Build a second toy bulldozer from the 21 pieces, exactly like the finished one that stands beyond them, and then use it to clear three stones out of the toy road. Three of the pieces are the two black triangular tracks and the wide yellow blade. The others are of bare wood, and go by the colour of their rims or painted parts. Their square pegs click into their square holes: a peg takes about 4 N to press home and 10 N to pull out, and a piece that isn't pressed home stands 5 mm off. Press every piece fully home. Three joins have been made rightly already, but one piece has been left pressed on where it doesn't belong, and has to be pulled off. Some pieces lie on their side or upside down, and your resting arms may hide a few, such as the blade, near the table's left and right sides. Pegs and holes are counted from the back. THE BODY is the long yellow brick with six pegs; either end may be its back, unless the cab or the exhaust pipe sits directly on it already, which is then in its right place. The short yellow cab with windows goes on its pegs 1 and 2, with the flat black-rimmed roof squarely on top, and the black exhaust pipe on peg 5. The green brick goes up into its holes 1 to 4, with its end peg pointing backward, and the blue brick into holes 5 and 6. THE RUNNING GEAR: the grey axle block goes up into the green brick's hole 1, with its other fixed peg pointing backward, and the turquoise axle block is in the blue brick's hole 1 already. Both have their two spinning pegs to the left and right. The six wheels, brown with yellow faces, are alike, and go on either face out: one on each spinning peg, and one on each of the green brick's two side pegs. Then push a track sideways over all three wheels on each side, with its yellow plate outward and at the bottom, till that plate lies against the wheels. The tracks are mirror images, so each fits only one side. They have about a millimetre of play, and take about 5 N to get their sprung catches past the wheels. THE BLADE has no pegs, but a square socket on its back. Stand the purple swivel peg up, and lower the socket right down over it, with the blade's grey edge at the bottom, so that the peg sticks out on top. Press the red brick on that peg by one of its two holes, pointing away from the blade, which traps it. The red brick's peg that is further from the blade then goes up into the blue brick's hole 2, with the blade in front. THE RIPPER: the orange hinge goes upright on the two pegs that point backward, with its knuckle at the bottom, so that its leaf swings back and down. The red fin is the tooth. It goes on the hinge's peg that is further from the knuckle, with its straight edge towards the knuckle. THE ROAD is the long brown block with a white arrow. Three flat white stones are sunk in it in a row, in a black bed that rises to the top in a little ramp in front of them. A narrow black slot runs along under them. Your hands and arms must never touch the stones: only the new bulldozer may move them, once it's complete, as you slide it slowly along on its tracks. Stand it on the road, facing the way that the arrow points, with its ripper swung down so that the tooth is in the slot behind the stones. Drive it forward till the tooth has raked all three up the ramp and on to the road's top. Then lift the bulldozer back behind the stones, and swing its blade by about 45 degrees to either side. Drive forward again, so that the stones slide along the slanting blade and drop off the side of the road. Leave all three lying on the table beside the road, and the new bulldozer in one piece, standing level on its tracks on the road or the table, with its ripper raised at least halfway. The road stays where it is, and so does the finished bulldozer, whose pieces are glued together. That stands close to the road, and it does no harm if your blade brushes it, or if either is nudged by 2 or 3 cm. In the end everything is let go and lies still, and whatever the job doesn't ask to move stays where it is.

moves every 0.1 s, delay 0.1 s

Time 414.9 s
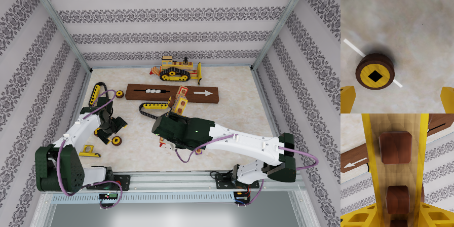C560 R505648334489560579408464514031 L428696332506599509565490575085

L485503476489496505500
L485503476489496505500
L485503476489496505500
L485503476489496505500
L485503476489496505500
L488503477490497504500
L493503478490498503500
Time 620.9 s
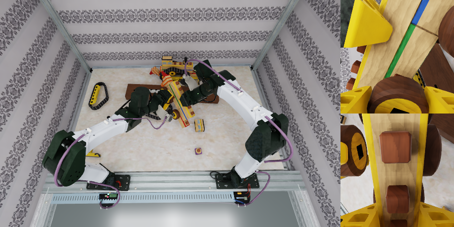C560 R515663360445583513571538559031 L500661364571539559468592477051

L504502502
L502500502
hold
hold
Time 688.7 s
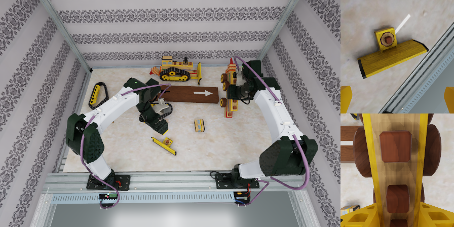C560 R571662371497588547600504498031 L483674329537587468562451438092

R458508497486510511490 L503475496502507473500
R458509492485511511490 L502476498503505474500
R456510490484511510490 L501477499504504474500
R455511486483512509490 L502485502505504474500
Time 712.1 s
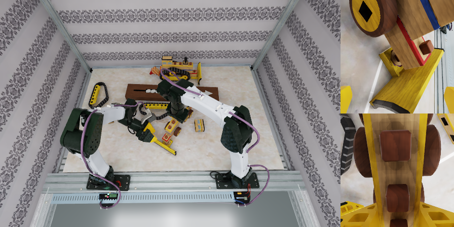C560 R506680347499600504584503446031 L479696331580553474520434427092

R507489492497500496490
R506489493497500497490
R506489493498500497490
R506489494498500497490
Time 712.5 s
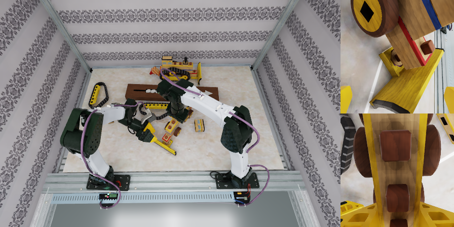C560 R506680346500600504584502446031 L479696331580553474520434427092

R506489494498500497490
R506489494498501497490
R507489494498501497490
R507489494498501497490
R507489494498500497490
R507489494498500497490
R507489494498501497490
R507489494498500497490
R507489494498500497490
R507489494498501497490
R507489494498501497490
R507489494498500497490
R506489494498500497490
R507489494498500497490
R507489494498500497490
R507489494498500497490
R507489494498500497490
R507489494498500497490
R506490494498501497490
R506493495498501497490
R506497495498501497490
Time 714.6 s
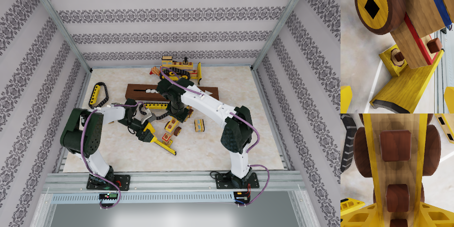C560 R506677346500600504584502446031 L479696331580553474520434427092

R506499496498501497490
R505499496498500497490
R505499497498500498490
R504500497
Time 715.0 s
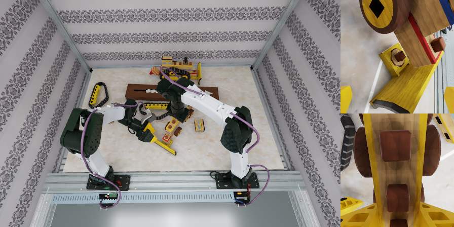C560 R507677345501600503584501446031 L479696331580553474520434427092

R505497499
R506494501497500500490
R507491503496500501490
R507492503495500502490
R508493502493499502490
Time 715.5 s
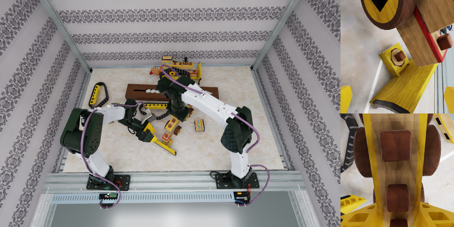C560 R507674346499600504584503446031 L479696331580553474520434427092

R508494501492499502490
R505503498493498500490
R502512495495498499490
R501515493495498499490
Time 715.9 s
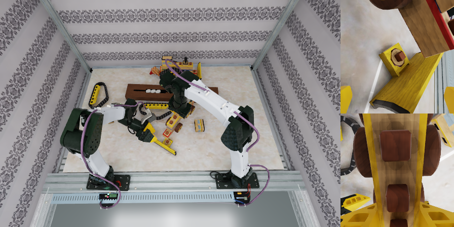C560 R508672348497600503583504445031 L479696331580553474520434427092

R501518494495498498490
R500518495497499499490
R498517496
R497518496
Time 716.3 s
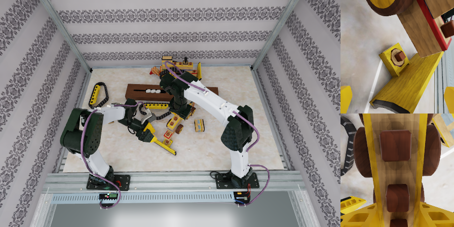C560 R509674348499600501583501445031 L479696331580553474520434427092

R497515497499499500490
R496514497500499500490
R498511498
R499508498
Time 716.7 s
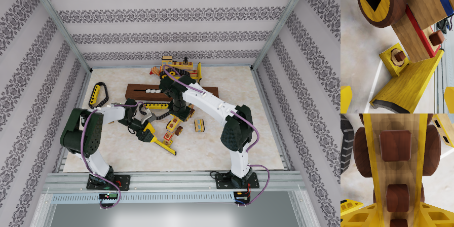C560 R508678347499600501584501446031 L479696331580553474520434427092

R501506499
R502506499
R502506498
R502505498
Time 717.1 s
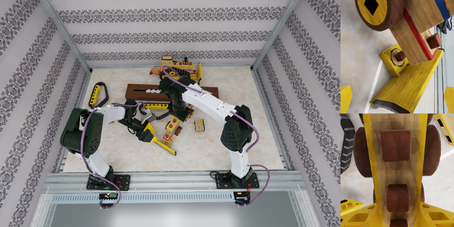C560 R508678347499600501584502446031 L479696331580553474520434427092

R502505498
R502505498
R502505498
R502505498
R502505498
R502503499
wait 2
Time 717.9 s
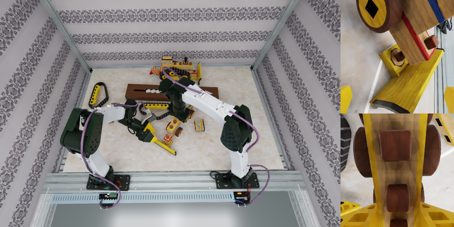C560 R508680346500600500584500446031 L479696331580553474520434427092

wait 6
R500501500
R500503500501500499490
R500505501
R500505501
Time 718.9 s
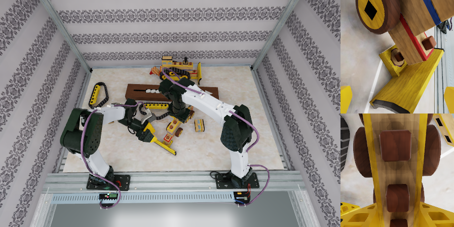C560 R508681346501600500584500446031 L479696331580553474520434427092

R499504501
R499502501
hold
hold
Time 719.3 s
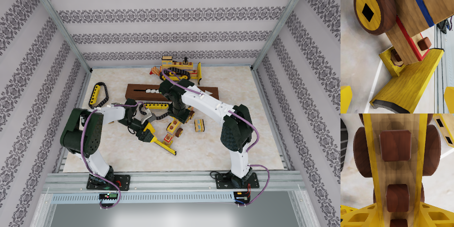C560 R508682347501600500584500446031 L479696331580553474520434427092

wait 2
R498501498
R497501497502500500490
R498501497
R499500498
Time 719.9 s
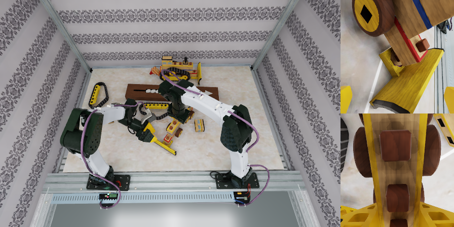C560 R508683346501600501584499446031 L479696331580553474520434427092

R500497500
R501496500
R501496500
R501495500
R500495500
R500495500
R501495500
R500495500
R500495500
R500495500
R501495500
R501495500
R501495500
R500495500
R501495500
R501495500
R501495500
R500495500
R501495500
R501495500
R501495500
R500495500
R500495500
R500496500
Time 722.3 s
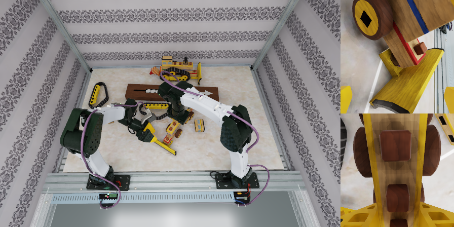C560 R508683346501600502584500446031 L479696331580553474520434427092

R500496500
R500496500
R500497500
R500497500
R500496500
R500496500
R500496500
R500496500
R500496500
R500497500
R500498500
hold
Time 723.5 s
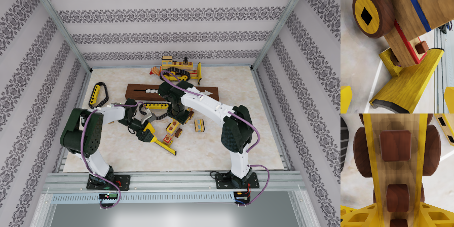C560 R508682346501600503584501446031 L479696331580553474520434427092

hold
hold
R500500499
R500500498
R500500498
R500500498
R500501498
R500501498
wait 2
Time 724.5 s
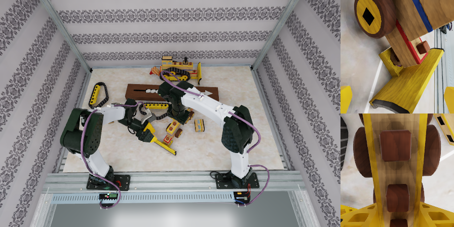C560 R508682345501600503584500446031 L479696331580553474520434427092

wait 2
R499501500500501500490
R499503500
R499504500
R500505501
R499503501
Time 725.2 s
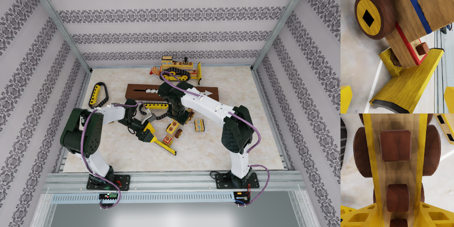C560 R508683345501600502584500445031 L479696331580553474520434427092

R499503501
R499503501
R499503501
R499503501
R499503501
R499503501
R499503501
R499503501
R499503501
R500503501
R500503501
R500503500
R500503500
R500503500
R500503500
R500503500
R500503500
R500503500
R500503500
R500503500
R500503500
R500502500
R500502500
R500502500
R500502500
R500502500
R500502501
R500502501
R500502502499500500490
R500501502
R500501502
R500501502
R500501502
R500501502
R500501502
R500501502
R499501502
R498501501
R498501501
R498501501
R498501502
R498501502
R498501501
R498501501
R498501501
R498501501
R498501501
R498501501
R498501501
hold
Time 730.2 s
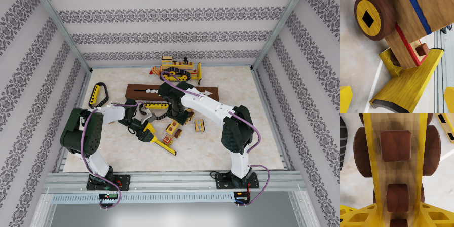C560 R507683345500600502584501445031 L479696331580553474520434427092

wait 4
R502500501
R504499502
R504499503
R505499503
R505499503
R505498502
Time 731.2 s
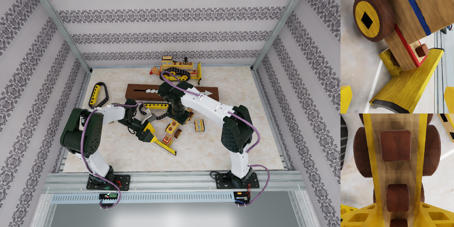C560 R507683345500600501584501445031 L479696331580553474520434427092

R505498502
R505498502
R505498502
R505498502
R505498502
R505498502
R505498502
R504498501
R504498501
R504498501
R504498501
R504498501
R504498501
R504498501
R503498501
R503498500
R502498500
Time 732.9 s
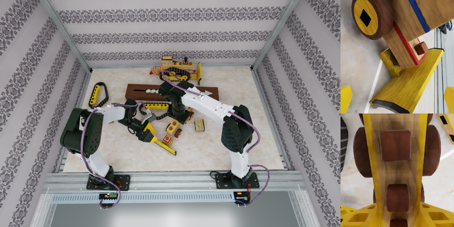C560 R508683346500600502584501445031 L479696331580553474520434427092

R502498500
R502498500
R502498500
R502498500
R502498499
R502498500
R502498500
R502498500
R501498498
R501498497
R500498497
R500498496
R500498496
R501498497
R501498497
R501498497
R501498497
R501498497
R501498497
R501498498
R501499498
R501499498
R501499498
R501498498
R501499498
R501499498
R501499498
R501499498
R501498498
R501499498
R501499498
R502499498
R502499498
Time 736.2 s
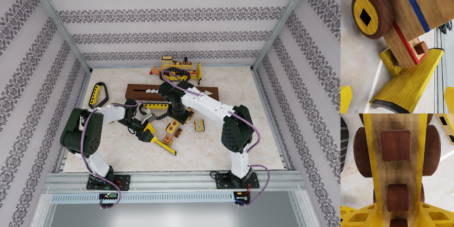C560 R508683346500600502584501445031 L479696331580553474520434427092

R502499498
R502499498
R502499498
R502499498
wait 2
R499498500
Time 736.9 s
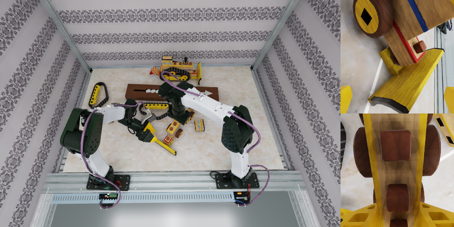C560 R509684346503600503584499445031 L479696331580553474520434427092

R497497499498500502490
R496497499498500503490
R496497498498500503490
R498503499499500501490
R500508500499500500490
R501511501500500499490
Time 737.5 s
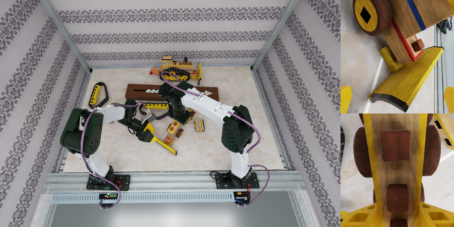C560 R509684346503600503583499445031 L479696331580553474520434427092

R501512501
R502512502500500497490
R503512503500499496490
R504513503500499496490
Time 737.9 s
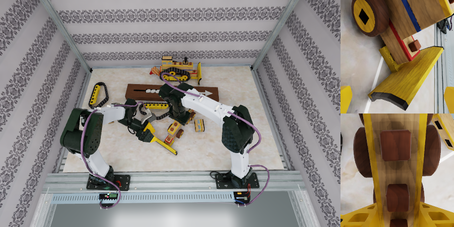C560 R509685346503600504583499445031 L479696331580553474520434427092

R505515504501499495490
R507517505501499493490
R507518505501499493490
R507518505501499493490
R507518505500500493490
R507518505500499493490
R507517505500499493490
R507517504500499493490
R507517504500499493490
R507517504500499493490
R506517504500499493490
R506517504500499493490
R506517504500499493490
R506517504500500493490
R506517504500500493490
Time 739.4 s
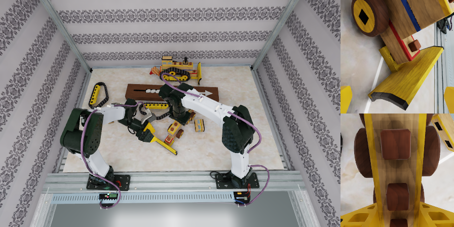C560 R510686346504600504583499445031 L479696331580553474520434427092

R506516504500500494490
R506516504500500494490
R506516504500500494490
R506516504499500494490
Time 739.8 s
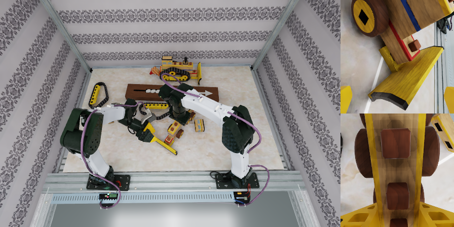C560 R510686346504600505583499445031 L479696331580553474520434427092

R506515503499500494490
R506515503499500494490
R506515503499500494490
R505515503499500494490
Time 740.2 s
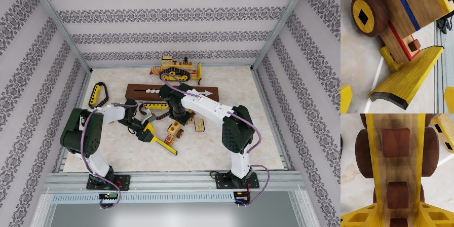C560 R510686346505600505583499445031 L479696331580553474520434427092

R505515502499500495490
R505514502499500495490
R505514502499500495490
R505514502498500495490
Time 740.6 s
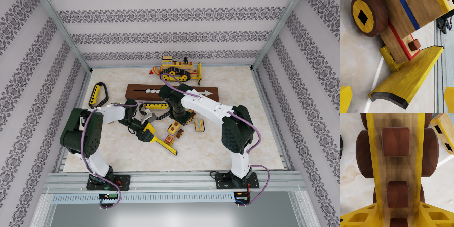C560 R510686347505600506583499445031 L479696331580553474520434427092

R505514502498500495490
R505514501498500495490
R504513501498500495490
R504513501498500495490
R504513501498500495490
R505513501498500495490
R504509500499500497490 L495497502
R503504499 L491494503
R501501498499500499490 L484489505
R498497497499500501490 L478485508
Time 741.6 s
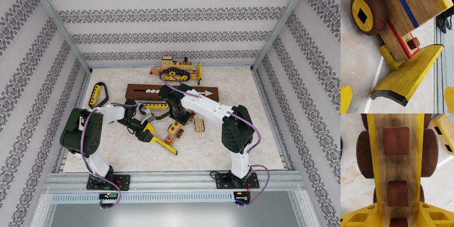C560 R510686347505600506583499445031 L477696332581553474520434427092

R499497497 L474482508
R499498497 L473483505
R499498498 L478488500497502502500
R499498498 L481492497496503502500
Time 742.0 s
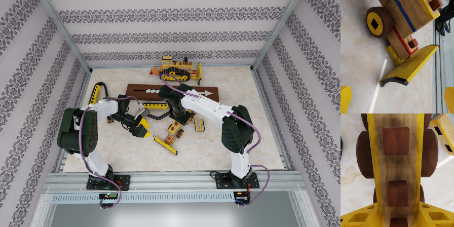C560 R510686347505600506583499445031 L471690336582553478520437425092

R499498497 L483495495495503503500
R499498497 L484496497495502503500
R499498498 L485497497495502503500
R499498498 L487498497495502502500
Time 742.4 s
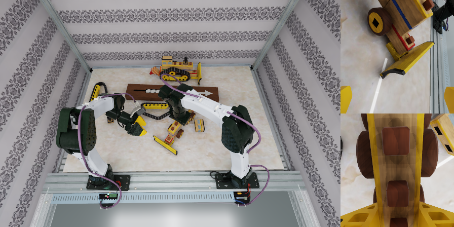C560 R510686347505600506583499445031 L467687337582553477520438424092

R499498497 L488499497494501502500
R499498497 L488499498495501502500
R499498497 L488498498495501502500
R499498498 L488498499495501502500
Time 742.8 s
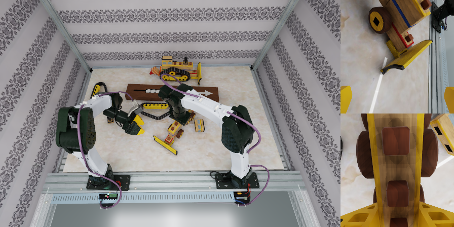C560 R510686347505600506583499445031 L464685337582553477519437424092

R499498498 L490500498495501502500
R499498497 L493501496494501503500
R499498497 L494502495494501503500
R499498498 L495502496495501502500
